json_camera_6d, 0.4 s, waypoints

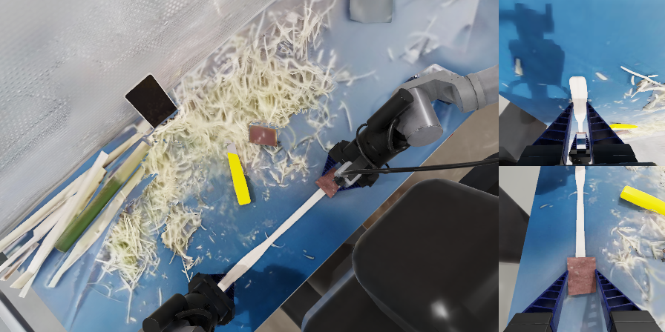R 209 39 971, -45 55 70, -69 -71 12, 51. L -54 280 933, 29 -10 95, -69 -71 13, 26. Camera 979, -1 -17 -98
{"right": {"position": [0.209, 0.039, 0.971], "rotation": [-0.570, 0.426, -0.702, -0.688, -0.715, 0.125], "gripper": 0.051}, "left": {"position": [-0.054, 0.280, 0.933], "rotation": [-0.668, 0.692, 0.273, -0.687, -0.714, 0.131], "gripper": 0.026}}

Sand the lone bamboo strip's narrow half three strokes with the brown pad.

{"right": {"position": [0.211, 0.034, 0.967], "rotation": [-0.585, 0.437, -0.684, -0.686, -0.715, 0.130], "gripper": 0.011}, "left": {"position": [-0.054, 0.280, 0.932], "rotation": [-0.668, 0.694, 0.268, -0.688, -0.714, 0.132], "gripper": 0.000}}
